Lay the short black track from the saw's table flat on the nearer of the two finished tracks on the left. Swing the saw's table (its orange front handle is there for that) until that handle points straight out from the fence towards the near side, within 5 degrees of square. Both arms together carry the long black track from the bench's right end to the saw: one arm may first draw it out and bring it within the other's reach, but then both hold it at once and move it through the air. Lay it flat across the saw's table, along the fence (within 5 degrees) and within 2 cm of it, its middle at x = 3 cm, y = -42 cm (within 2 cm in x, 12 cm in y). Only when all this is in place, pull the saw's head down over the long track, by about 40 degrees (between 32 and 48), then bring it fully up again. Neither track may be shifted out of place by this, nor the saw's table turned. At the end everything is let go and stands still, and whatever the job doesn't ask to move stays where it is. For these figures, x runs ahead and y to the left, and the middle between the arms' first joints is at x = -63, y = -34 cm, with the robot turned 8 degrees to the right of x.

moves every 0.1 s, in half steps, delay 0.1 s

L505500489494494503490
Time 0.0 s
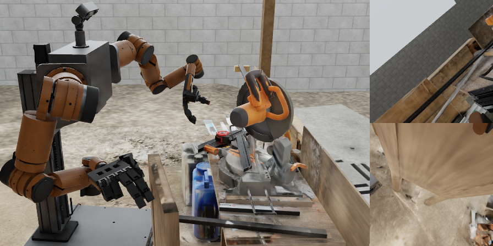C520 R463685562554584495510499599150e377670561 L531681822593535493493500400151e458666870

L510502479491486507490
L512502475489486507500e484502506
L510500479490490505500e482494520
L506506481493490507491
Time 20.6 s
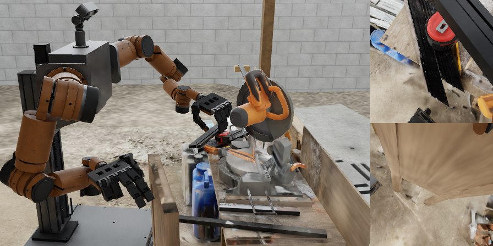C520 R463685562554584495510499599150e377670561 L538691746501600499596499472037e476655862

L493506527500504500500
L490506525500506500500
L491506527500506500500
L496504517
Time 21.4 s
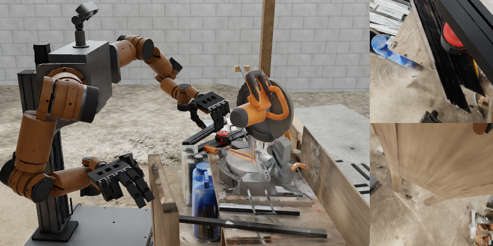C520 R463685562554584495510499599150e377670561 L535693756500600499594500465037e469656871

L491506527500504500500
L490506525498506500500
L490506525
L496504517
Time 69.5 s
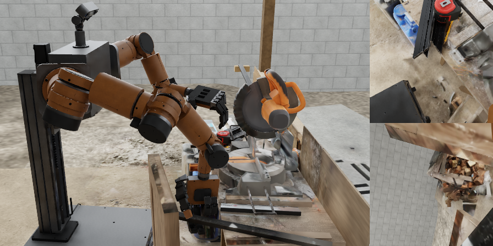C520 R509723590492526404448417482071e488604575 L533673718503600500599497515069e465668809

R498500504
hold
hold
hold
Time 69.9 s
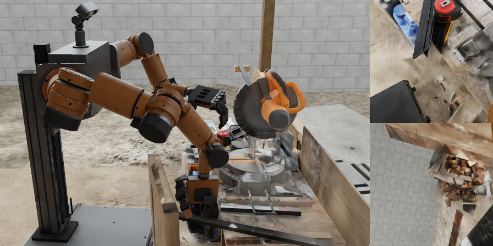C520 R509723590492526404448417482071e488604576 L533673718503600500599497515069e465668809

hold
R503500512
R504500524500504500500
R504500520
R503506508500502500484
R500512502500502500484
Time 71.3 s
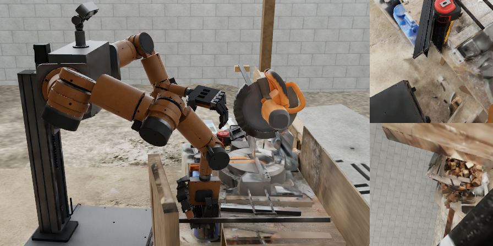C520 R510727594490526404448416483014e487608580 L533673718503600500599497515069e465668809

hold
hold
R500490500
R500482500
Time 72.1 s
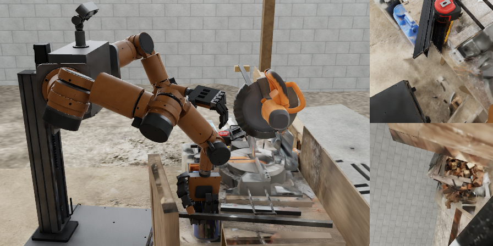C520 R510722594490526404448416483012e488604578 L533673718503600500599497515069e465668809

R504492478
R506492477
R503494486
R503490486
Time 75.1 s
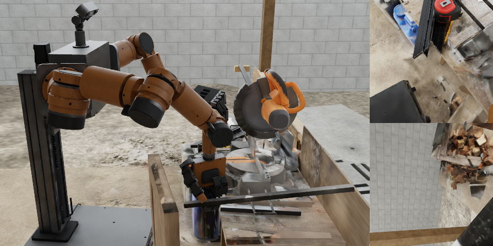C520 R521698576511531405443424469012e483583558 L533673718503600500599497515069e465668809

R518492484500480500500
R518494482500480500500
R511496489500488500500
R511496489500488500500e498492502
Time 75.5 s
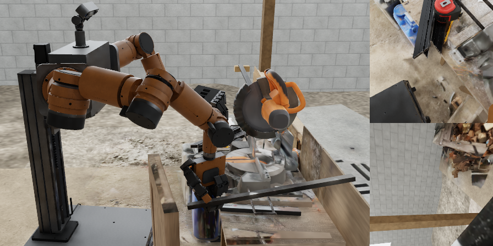C520 R525696573524531408448424461012e482583555 L533673718503600500599497515069e465668809

R519494486500480500500e498492500
R518492482498480500500
R511494489500488500500
R513494489500488502500
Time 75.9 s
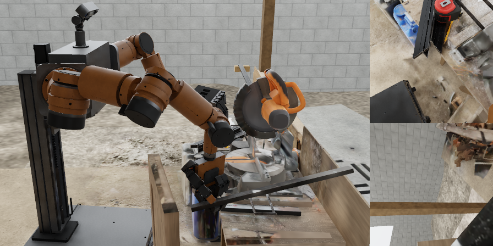C520 R528695570536531412454424454012e481581554 L533673718503600500599497515069e465668809

R518494484500480502500
R518494484500478500500
R509496489500488500500
R509496489498486502500
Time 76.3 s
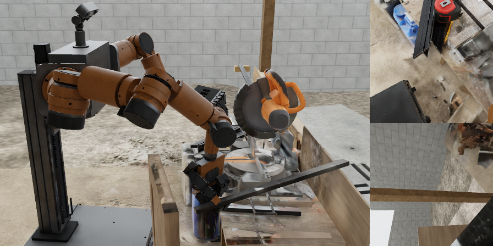C520 R532694567548531418462423448012e480581552 L533673718503600500599497515069e465668809

R516494484498474502500e498492504
R515496486500480500500e498490502
R512494483496478502500
R514494482494470505500
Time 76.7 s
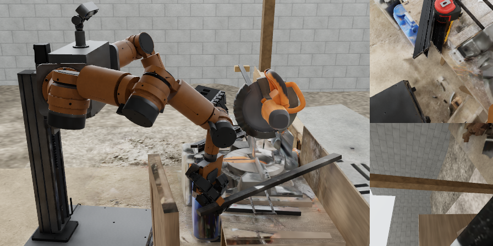C520 R535693564561531427472422444013e480580552 L533673718503600500599497515069e465668809

R511496485494470505500
R507498485492468505500
R505498487490468505500
R501500490491468507500
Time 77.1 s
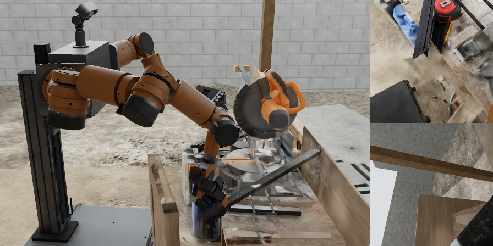C520 R537692561577530443490418443013e480580552 L533673718503600500599497515069e465668809

R499500494491468507500
R500500496492468505500
R498500504492468501500
R497500510492468501500
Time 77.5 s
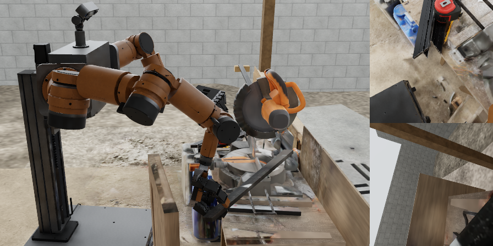C520 R537692560588530463508415448013e480579553 L533673718503600500599497515069e465668809

R496500519496468500500
R494502525496470496500e494500484
R496500517498480498500e498506484
R496500521500488500500
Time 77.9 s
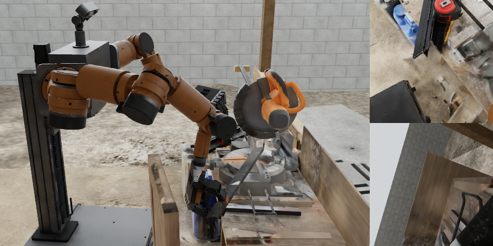C520 R536692564594528483518412455012e479578552 L533673718503600500599497515069e465668809

R496500524498488498500
R497500526500486498500
R497500526500486498500
R498500518498492500500
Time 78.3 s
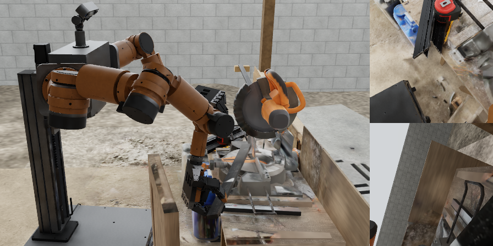C520 R536692570596527494522412458012e480578553 L533673718503600500599497515069e465668809

R498500518498494500500
R498500524500492498500e504508500
R499500526500492500500e504508500
R497502528500494500500
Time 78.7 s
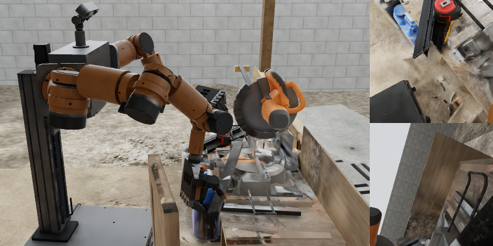C520 R535692574596526498523411460012e480578554 L533673718503600500599497515069e465668809

R499500528500494498500
R499500528500492500500
R498500520500494500500
R498498520500496500500
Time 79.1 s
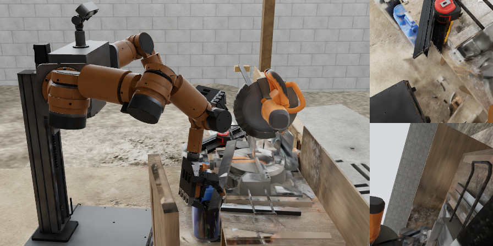C520 R535692580597526503525411461012e481579557 L533673718503600500599497515069e465668809

R498498524500494500500
R499500526
R499500526500496500500
R499500528500494500500
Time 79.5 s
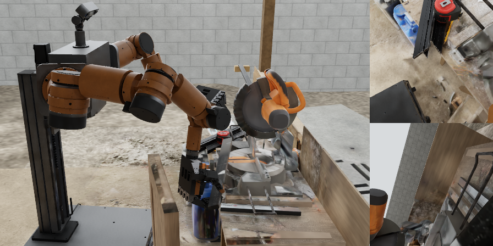C520 R534692585596526506526411462012e482579559 L533673718503600500599497515069e465668809

R499500528500494500500
R497498526500494500500
R498498524
R498500522500496498500
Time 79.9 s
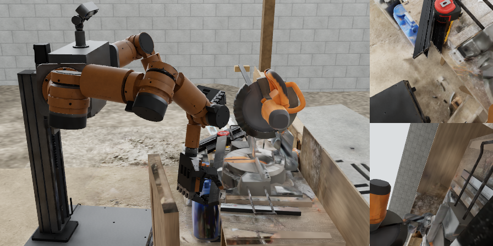C520 R534692591596526510528411463012e483579563 L533673718503600500599497515069e465668809

R498500520
R500500518500496500500
R500500518
R498500516500496500500
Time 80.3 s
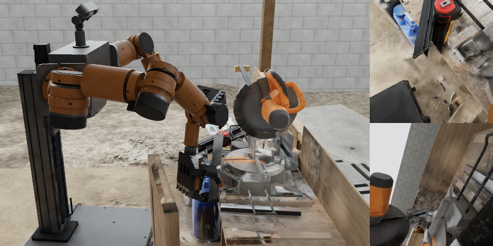C520 R534692595596525513528411464012e483579565 L533673718503600500599497515069e465668809

R499500514
R499500512
R499500510500498500500
R499500510
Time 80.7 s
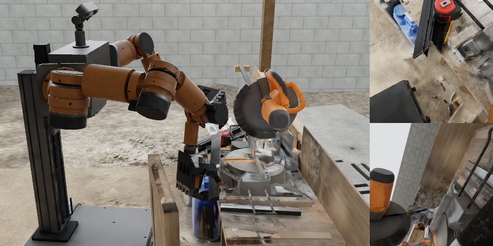C520 R534692598596525514529411464012e484579567 L533673718503600500599497515069e465668809

R499498508
R501498508500498500500
R501500508
R499500506
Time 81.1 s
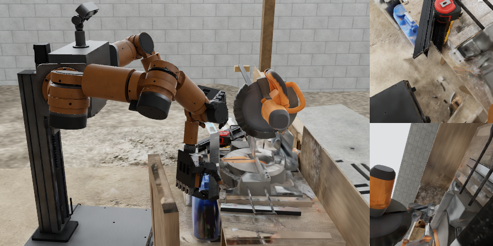C520 R534691600596525516529411465012e484579568 L533673718503600500599497515069e465668809

R499500506
R501500506500498500500
R501500506
R498500504
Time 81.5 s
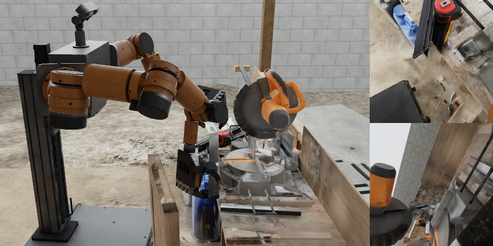C520 R534691601595525516529411465012e484579569 L533673718503600500599497515069e465668809

R498500504
R501500506
R501500506500498500500
R498500504
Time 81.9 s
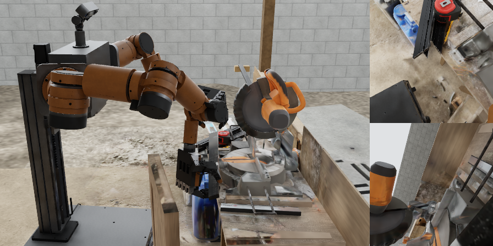C520 R534691602595525517530411465012e484580570 L533673718503600500599497515069e465668809

R498500504
R500500504
R500500504
R498500504500498500500
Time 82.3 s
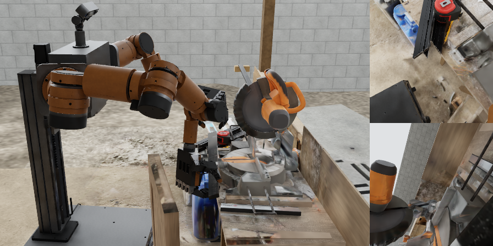C520 R533691603595525517530411465012e484580570 L533673718503600500599497515069e465668809

hold
hold
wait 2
L502512502500502496500
L505524506499502490500
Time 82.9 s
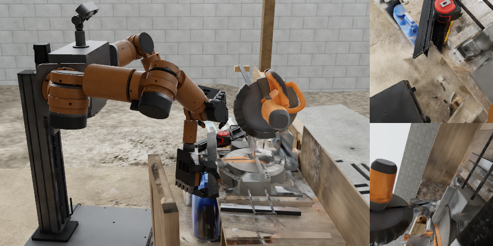C520 R533691604595525518530411466012e484580570 L533673718504600499599496514069e464669810

L505528510501500490500
L503530510501500492500
L503528510501500490500
L503518508501500494500
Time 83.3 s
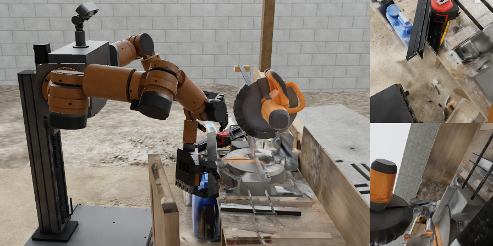C520 R533691604595525518530411466012e484580570 L534679720511599498598489514069e463671815

L502520504502502498500
L502526502502502496500
L501528506501500494500
L500522504
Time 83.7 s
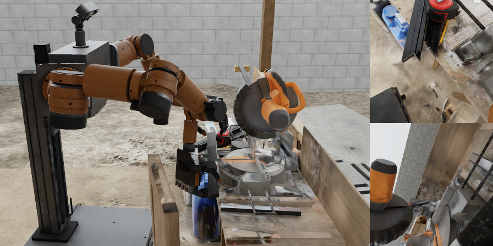C520 R533691604595525518530411466012e484580570 L534683720515599499598485513070e462672819

L500522502500500500492
L500526500500500500492
L500522502
L500508502502500500492
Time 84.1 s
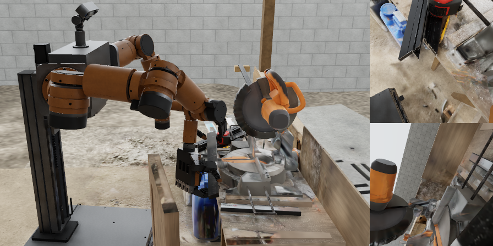C520 R533691604595525518530411466012e484580570 L534689721516599499598484513061e461672820

L500502500500500500491
hold
hold
hold
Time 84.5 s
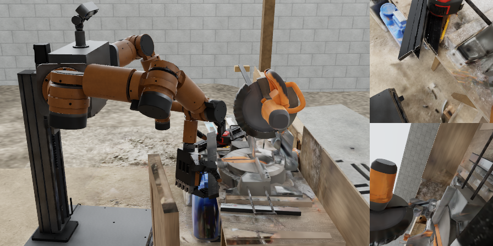C520 R533691604595525518530411466012e484580570 L534689721516599499598484513052e461672821

hold
L500500500500500500491
L500500500500500500491
hold
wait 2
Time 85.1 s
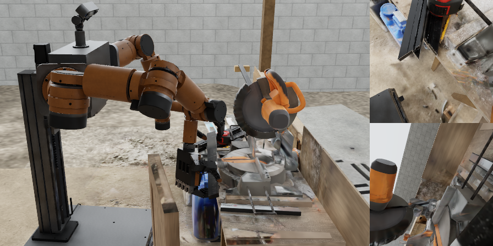C520 R533691604595525518530411466012e484580570 L534689721516599499598484513044e461672821

hold
hold
L500500500500500500492
L500500500500500500492
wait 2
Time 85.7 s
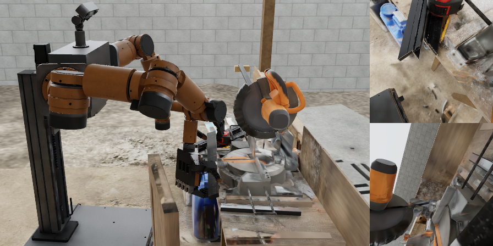C520 R533691604595525518530411466012e484580571 L534689721516599499598484513036e461672821

hold
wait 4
R505500510 L509500509
R508498519500502498500 L516500518500502498500
R508498521500504496500 L516502522
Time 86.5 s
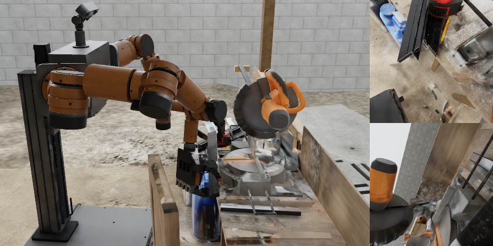C520 R534691605595525518530411466012e485580572 L535689722516599499598484513037e462672822

R506500521 L518502522500502498500e500502524
R506500521500502498500 L518500520e500502524
R508498523 L518502522500502498500
R506498519500502498500 L516502520
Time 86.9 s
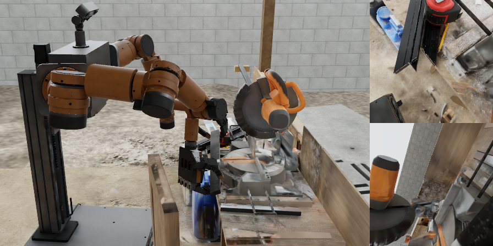C520 R536691609596523516527410465012e485581576 L539690727518598498598483511037e463672828

R506500519500502496500 L516502520500502498500
R508500521 L516500520
R508498521498502498500 L518500522500502498500
R508498521498504496500 L518502520
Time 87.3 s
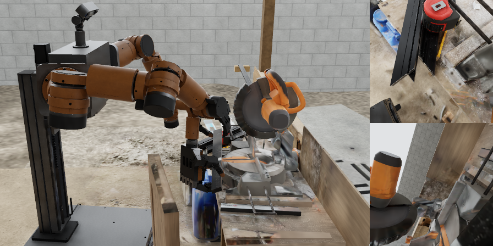C520 R537691614597521514525409466012e485582581 L543690731519598497598482509037e466670833

R506500523 L518502522500502498500
R506500523500502498500 L518500522
R506500519 L516500518502502498500
R506500518500502498500 L516502516500504498500
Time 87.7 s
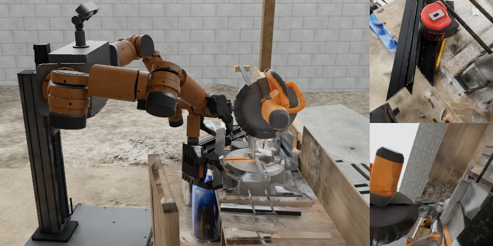C520 R539690618597519512522409466012e486584587 L547690736520598496598481508037e468669839

R508500519500502496500 L520502518
R508502521500502496500 L520504522502502498500e502496520
R508502521 L520504520500502496500e502496520
R508502521500502498500 L520504520
